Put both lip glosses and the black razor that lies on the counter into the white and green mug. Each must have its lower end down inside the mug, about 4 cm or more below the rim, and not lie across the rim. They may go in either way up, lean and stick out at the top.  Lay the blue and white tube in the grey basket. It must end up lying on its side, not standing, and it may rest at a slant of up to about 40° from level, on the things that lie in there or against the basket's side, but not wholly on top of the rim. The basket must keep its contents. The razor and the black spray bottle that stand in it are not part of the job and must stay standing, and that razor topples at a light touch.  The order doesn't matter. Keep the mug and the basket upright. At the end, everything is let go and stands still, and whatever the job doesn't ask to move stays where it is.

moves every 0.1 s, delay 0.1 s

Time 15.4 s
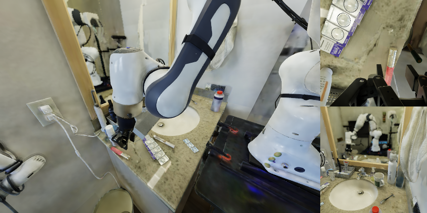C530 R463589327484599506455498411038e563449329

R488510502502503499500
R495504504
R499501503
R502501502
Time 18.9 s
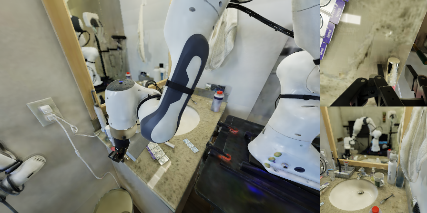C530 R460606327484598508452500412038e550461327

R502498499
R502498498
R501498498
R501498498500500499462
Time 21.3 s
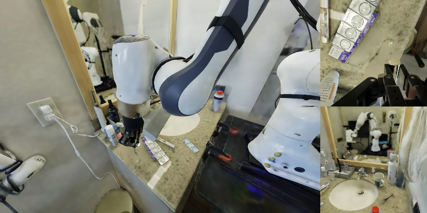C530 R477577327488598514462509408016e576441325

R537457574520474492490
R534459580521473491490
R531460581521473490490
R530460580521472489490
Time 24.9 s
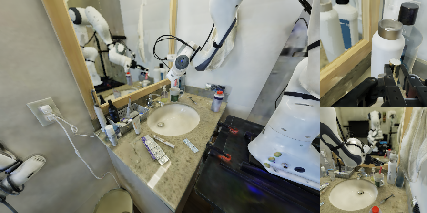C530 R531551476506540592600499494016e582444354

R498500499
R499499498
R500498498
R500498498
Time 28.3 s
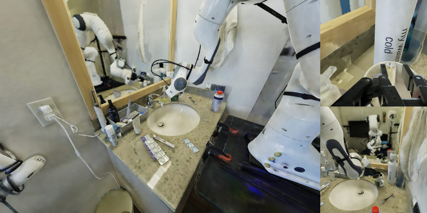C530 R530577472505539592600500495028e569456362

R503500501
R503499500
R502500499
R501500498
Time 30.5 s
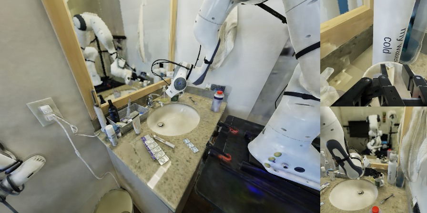C530 R530577472506539592600500494028e570455362

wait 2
R498495496
R498489492
R496477479500500502500
R496467468499501503500
R495468453496504509500
R495473441492507515500
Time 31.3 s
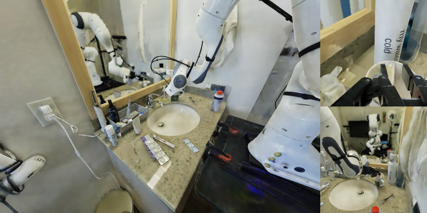C530 R528571466506541591600503492028e573451357

R494488428487512524500
R495500421484517531500
R495509416482522535500
R495513415481525536500
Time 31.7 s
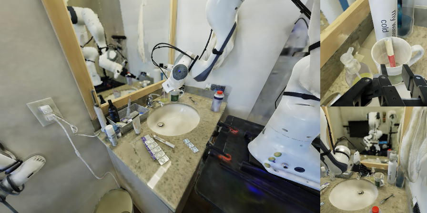C530 R525570443505557582594526476028e581443349

R495515415481529535500
R494515416480531534500
R494516416480534532505
R493516417480535531505
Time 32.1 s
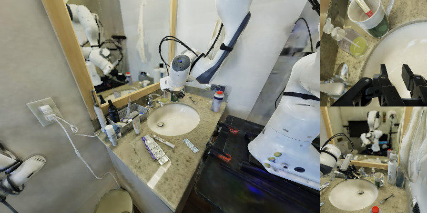C530 R522576417504576565569545443028e586439342

R493516418480538528506
R493516418480539526500
R493516418480541522500
R492516418480541520500
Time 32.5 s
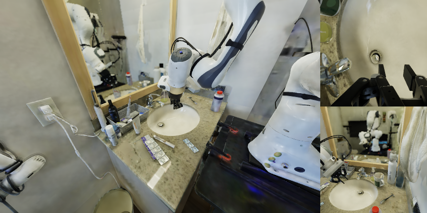C530 R519581391503590544529542414034e589437337

R492517417480543517500
R491517417479543515500
R492517419479543512500
R492517422480543510500
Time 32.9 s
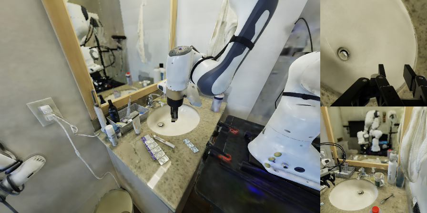C530 R515587364501598521484521403034e589436333

R493515433483538506500
R493515442485533504500
R494513459489525502500
R495512471492518501500
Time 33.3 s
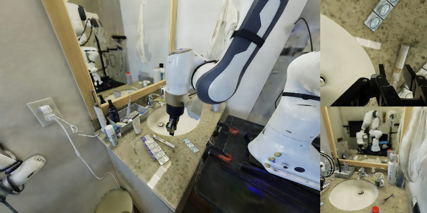C530 R514589345499600504452503412034e587436331

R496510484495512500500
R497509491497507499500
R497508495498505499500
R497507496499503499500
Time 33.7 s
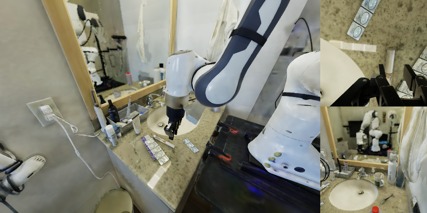C530 R514590342499600501446500416034e587437330

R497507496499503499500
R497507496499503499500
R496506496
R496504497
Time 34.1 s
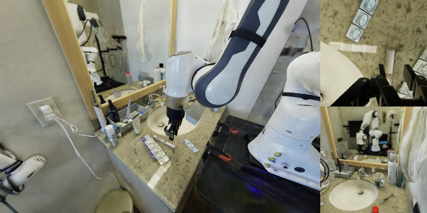C530 R514591342500600500444500417034e586437330

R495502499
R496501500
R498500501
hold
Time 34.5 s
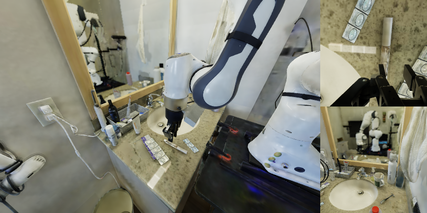C530 R513592341500600500443500418034e584437331

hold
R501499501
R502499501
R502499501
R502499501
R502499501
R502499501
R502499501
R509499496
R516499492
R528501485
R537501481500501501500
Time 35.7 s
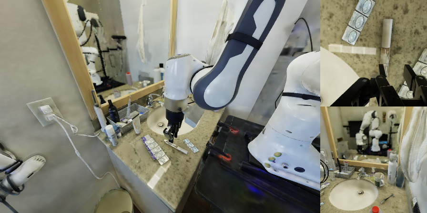C530 R515593340501600499444500417034e585437331

R536504481
R532506483500503502500
R522513489501503502500
R513518493500503502500
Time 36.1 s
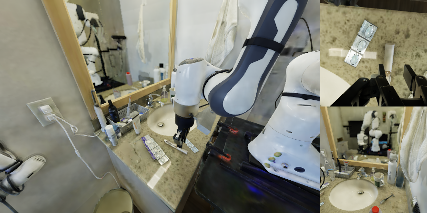C530 R524596335501600500443500418034e586437329

R507522496
R503525499
R501524500
R499521500
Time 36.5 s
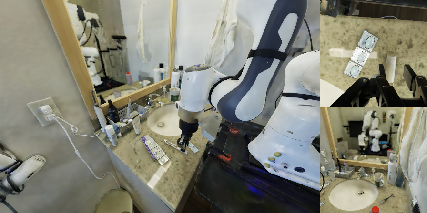C530 R527601334500600500443500418034e582438331

R497516500
R495513500
R495509501
R496507501
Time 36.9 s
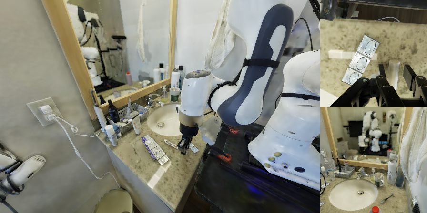C530 R527604333500600500442500418034e578440332

R496505501
R496504501
R496503501
R496503502
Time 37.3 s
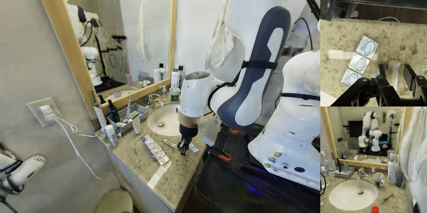C530 R527605333500600500442500418034e577441332

R497503502
R498503501
hold
hold
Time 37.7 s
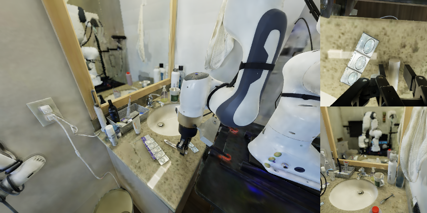C530 R526606334500600499442499419034e576441333

hold
hold
hold
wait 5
R501499500501500500466
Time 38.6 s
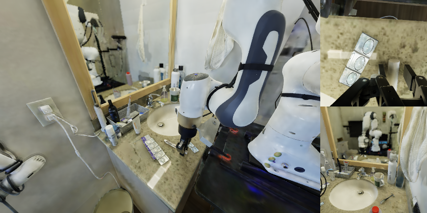C530 R526606334500600499442499419034e575442333

R501499500501500500466
R500499500500500500469
R500498500500500500478
R500498500500500500484
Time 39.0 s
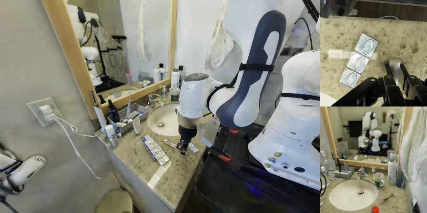C530 R526606334500600500442500419016e575442332

R500498500500500500484
R500498500500500500484
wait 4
R497490503
R494481505500499499490
R494469524505492498490
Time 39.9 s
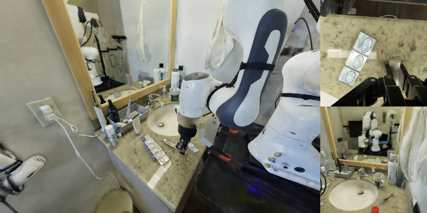C530 R525604333499600499441499419016e578440332

R494460542511485497490
R498455562517478495490
R502453576521473494490
R505454585522470491490
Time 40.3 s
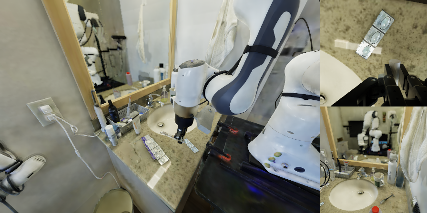C530 R523593347501599512457512411016e588436331

R506455588522469489490
R505456587522469487490
R504456586522469485490
R504457585522469483490
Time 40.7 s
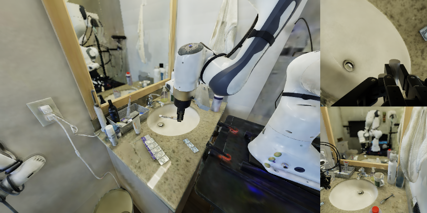C530 R524580372505593536487536408016e597434329

R503457585522470481490
R503458585521471479490
R502458585520472478490
R501459585520473476490
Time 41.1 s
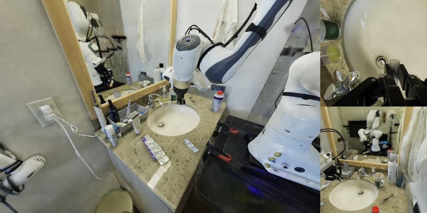C530 R526566397508581558521555419016e601433330

R501459585520474475490
R501460584519476473490
R500462584519477471490
R498465584519479469490
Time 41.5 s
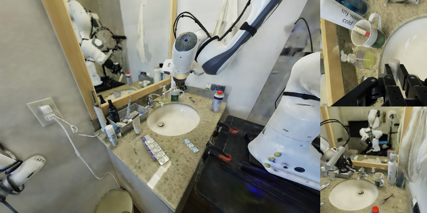C530 R528551422509565576552562441016e601433332

R497468585518480468490
R496470585518482467490
R495471587518484466490
R497477584516486465490
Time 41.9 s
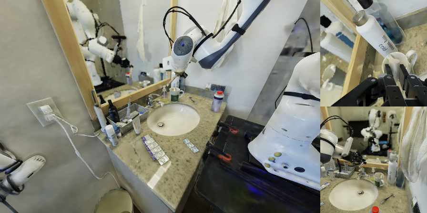C530 R529538446511544589578551465016e598435336

R498484582515487464490
R504510572511488462490
R510533563507489461490
R511549547503491466490
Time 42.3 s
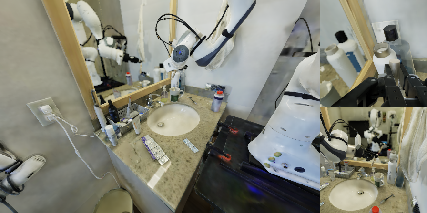C530 R533532466513526596595525481016e591438344

R510555535501493471490
R503542523500495480490
R498527514500496488490
R494515509500497493490
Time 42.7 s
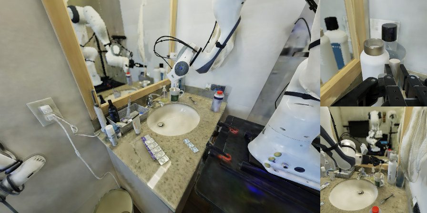C530 R537544473514523596599505485016e585442351

R495509507500497495490
R496508506500498496490
R497509505499498496490
R497509504499499497490
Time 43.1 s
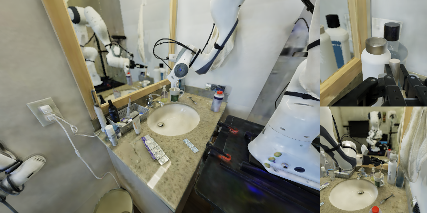C530 R536544474513522597599502486016e583443353

R497508503
R497505502
R497503500
R498501499
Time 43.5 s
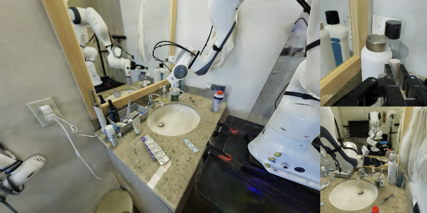C530 R536546475513522597599500486016e582444354

R498499499
R499499499
hold
hold
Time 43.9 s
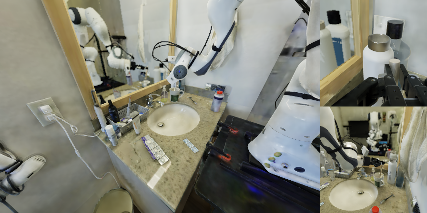C530 R535546475513522597599500487016e581445354

R502500499
R501499499
R501499498
R501499498
R501499498
R501504498
R501508497
R501521496
R501534495
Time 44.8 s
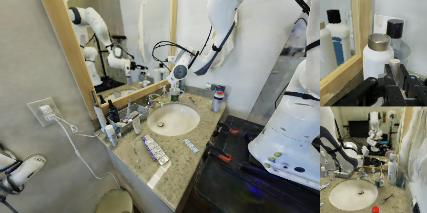C530 R535547475513523597599500487016e580445355

R500546494
R499552494
R498550495
R496547497503500501490
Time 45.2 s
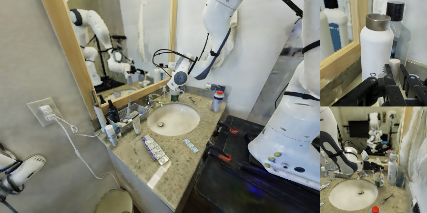C530 R536560473513526596599499487016e576449358

R494539499504500501490
R494532501504500501490
R494523502504500501490
R495516502504500501490
